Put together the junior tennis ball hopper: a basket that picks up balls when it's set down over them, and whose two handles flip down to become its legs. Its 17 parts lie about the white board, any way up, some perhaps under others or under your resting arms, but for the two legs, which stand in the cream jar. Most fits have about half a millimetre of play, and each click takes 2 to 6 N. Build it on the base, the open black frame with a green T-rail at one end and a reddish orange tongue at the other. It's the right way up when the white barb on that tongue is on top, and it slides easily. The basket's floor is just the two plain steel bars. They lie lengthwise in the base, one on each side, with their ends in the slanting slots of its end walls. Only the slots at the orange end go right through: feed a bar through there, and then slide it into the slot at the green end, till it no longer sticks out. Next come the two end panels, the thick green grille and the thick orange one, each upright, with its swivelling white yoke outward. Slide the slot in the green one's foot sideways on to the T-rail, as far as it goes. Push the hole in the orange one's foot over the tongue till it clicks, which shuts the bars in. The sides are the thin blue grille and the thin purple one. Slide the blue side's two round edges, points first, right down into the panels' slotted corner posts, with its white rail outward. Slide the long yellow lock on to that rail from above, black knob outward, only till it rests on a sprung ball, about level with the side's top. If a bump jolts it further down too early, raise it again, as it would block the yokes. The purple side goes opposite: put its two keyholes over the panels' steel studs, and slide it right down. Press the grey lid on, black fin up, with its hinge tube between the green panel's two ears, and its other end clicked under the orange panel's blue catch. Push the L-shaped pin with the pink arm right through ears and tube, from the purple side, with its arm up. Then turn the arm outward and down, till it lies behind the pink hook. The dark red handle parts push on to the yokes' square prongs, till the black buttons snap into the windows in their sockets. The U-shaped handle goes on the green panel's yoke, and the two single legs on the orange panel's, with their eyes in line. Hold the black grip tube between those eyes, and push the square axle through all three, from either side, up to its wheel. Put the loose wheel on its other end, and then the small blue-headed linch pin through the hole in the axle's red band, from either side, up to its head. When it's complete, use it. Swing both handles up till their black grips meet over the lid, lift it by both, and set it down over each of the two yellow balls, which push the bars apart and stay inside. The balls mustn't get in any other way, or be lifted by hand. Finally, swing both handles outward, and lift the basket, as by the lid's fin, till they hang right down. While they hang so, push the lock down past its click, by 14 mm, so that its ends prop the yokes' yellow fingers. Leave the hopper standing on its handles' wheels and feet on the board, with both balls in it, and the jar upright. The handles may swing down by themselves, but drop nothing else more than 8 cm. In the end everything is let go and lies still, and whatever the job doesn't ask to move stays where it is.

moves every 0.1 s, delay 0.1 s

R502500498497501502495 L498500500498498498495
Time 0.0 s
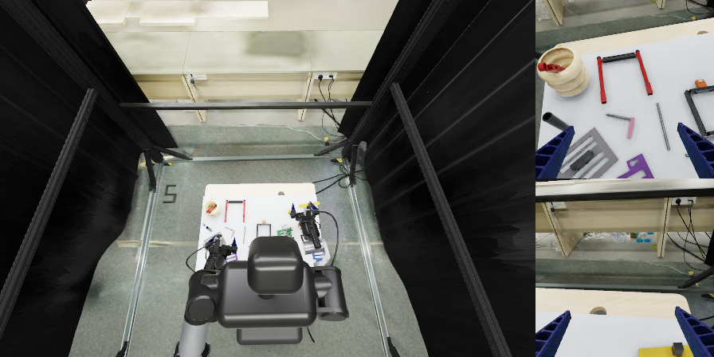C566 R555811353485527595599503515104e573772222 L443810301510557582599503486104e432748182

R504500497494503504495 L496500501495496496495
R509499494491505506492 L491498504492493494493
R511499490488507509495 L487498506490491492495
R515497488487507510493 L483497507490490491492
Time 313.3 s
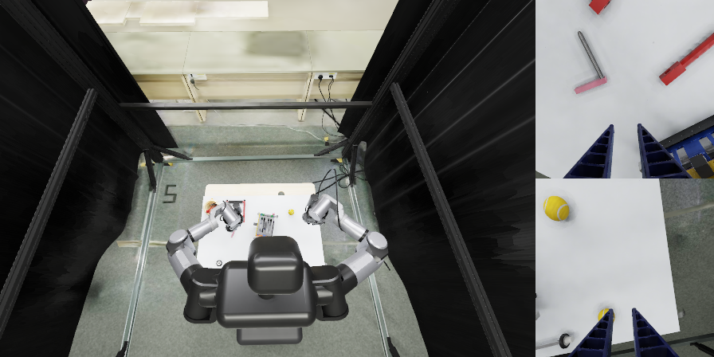C566 R567815319501600501598500481021e610731277 L455841319502600500565499576026e408748279

L483507500500489500500e493505489
L482507501500486499500e493505488
L482507500500488500500
L487507500500490500500
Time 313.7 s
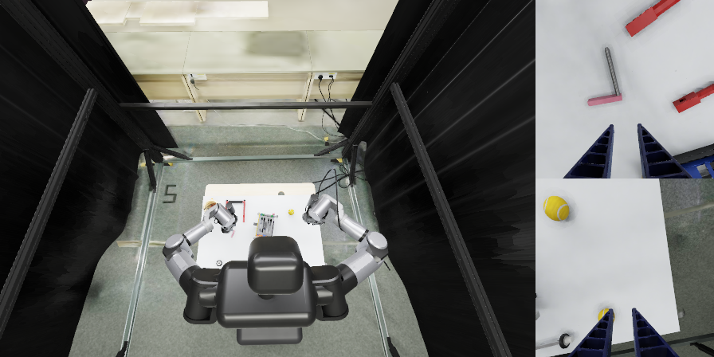C566 R567815319501600501598500481021e610731277 L448844319502600500551499586026e405749275

L490507500500490500500
L489507500500491501500
L492505501500494501500
L495505500
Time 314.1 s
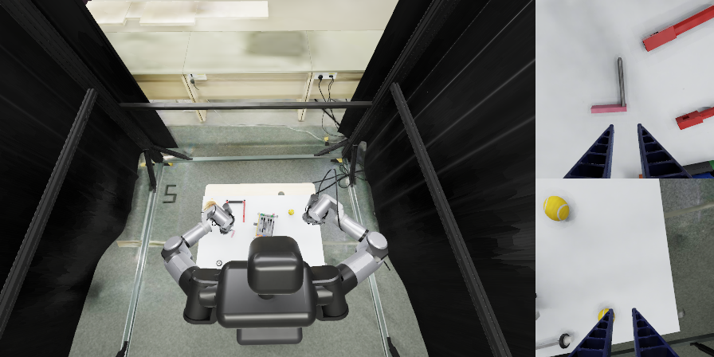C566 R567815319501600501598500481021e610731277 L444846319502600500540499592026e404750273

L498506500
L498507500
L497507500
L497506499
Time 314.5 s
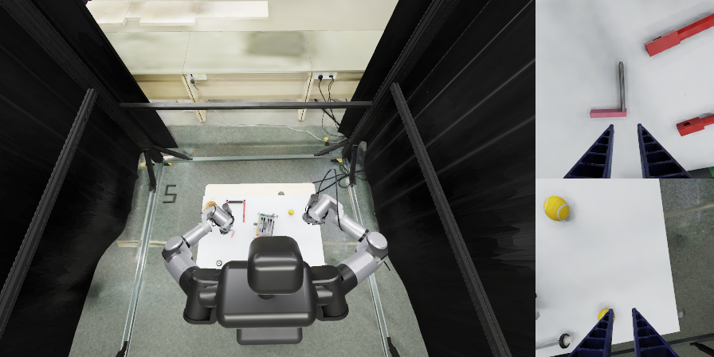C566 R567815319501600501598500481021e610731277 L444848320502600500538499592026e405750273

L498504499
L498503499
L498502500
L498501499
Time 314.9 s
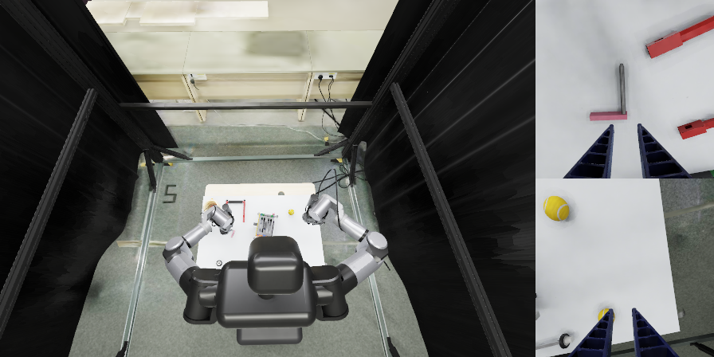C566 R567815319501600501598500481021e610731277 L444849319502600500538499592026e405751273

L498501499
L498501499
L498501500
L498501500
L498501500
L498501500
L498501500
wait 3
L499503499
L500505499
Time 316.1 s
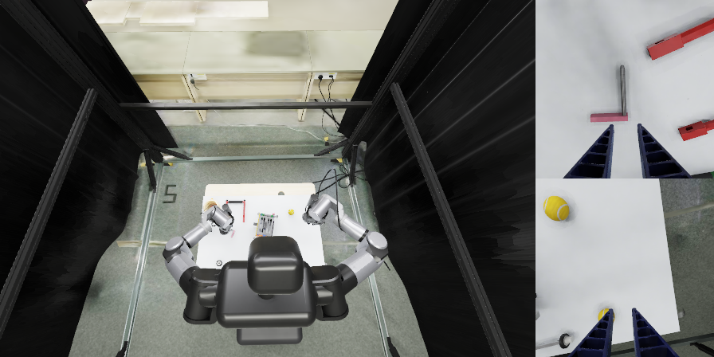C566 R567815319501600501598500481021e610731277 L443849319502600500538499592026e405751273

L500504499
L500504499
L499505500
L500506499
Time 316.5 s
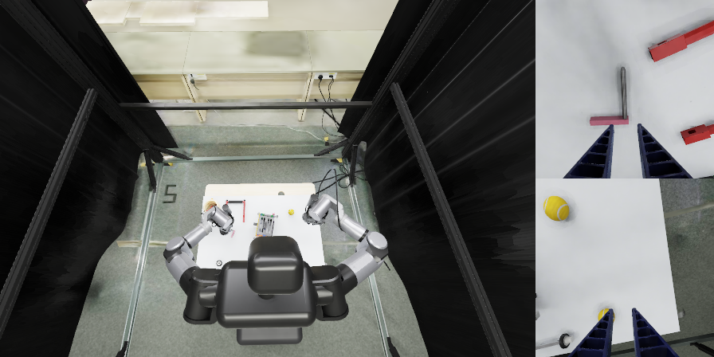C566 R567815319501600501598500481021e610731277 L443851319502600500538499592026e406752272

L500504500
L500504499
L499505500
L500506499
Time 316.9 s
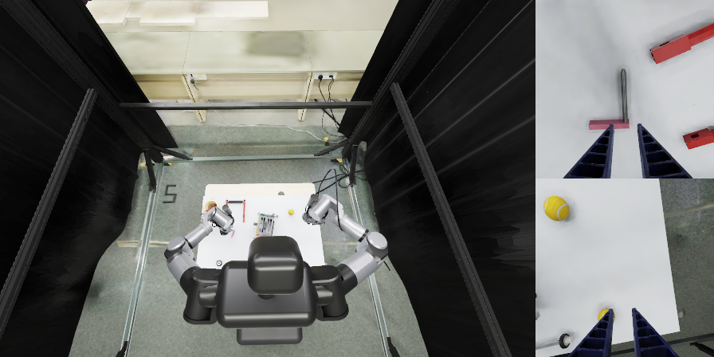C566 R567815319501600501598500481021e610731277 L443853319502600500538499592026e406752272

L500503499
L500503500
L500505500
L500506500
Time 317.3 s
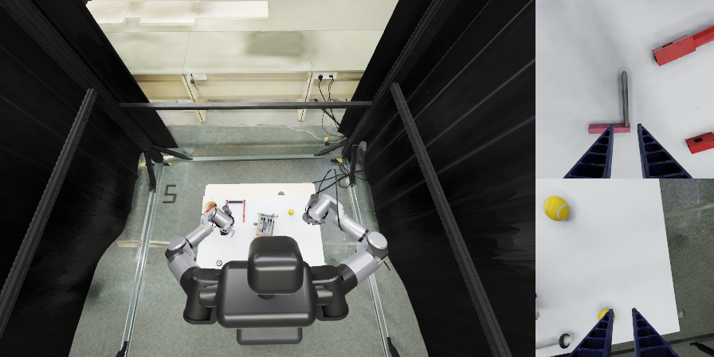C566 R567815319501600501598500481021e610731277 L443854319502600500538499592026e407753272

L500504500
L500504500
L500505500
L500505500
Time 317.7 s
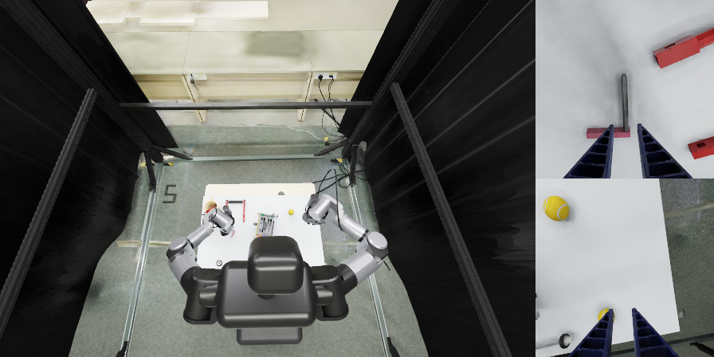C566 R567815319501600501598500481021e610731277 L443856319502600500538499592026e408754272

L500503500
L500504500
L500505500
L500505500
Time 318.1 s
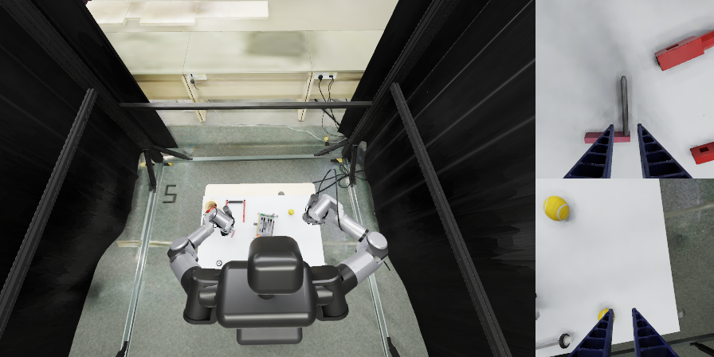C566 R567815319501600501598500481021e610731277 L443858319502600500538499592026e409755273

L500504500
L500504500
L500502500
hold
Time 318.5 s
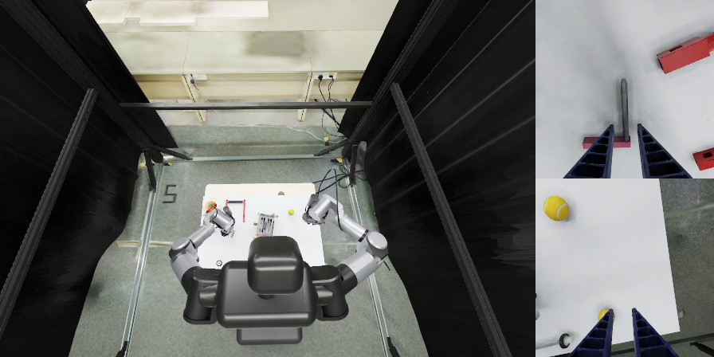C566 R567815319501600501598500481021e610731277 L443860319502600500538500592026e410755273

hold
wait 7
L500499500500500500475
L500499500500500500475
L500500500500500500488
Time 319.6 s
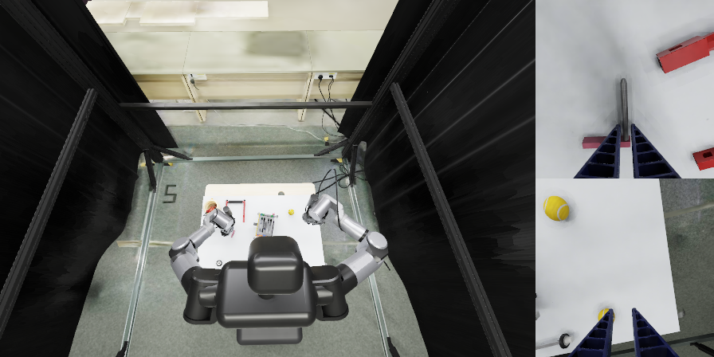C566 R567815319501600501598500481021e610731277 L443860319502600500538499592009e410755273

hold
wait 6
R498500500503498501500 L500495500
R496500500505495502500 L500490500
R493499499509491503500 L500482500
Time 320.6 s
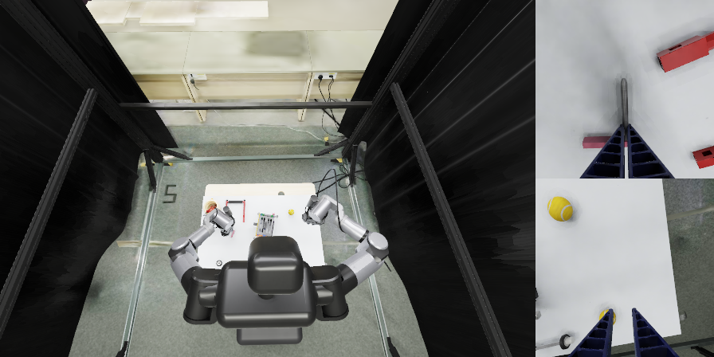C566 R566815320499600504599501484021e611730275 L443859319502600500538500592006e409755273

R489497500512488505500 L501478500499499499496
R484497497512487505505 L504481500496495497496
R482497498513487505505 L506485501494491496496
R479497496512487505500 L507488501492488495496
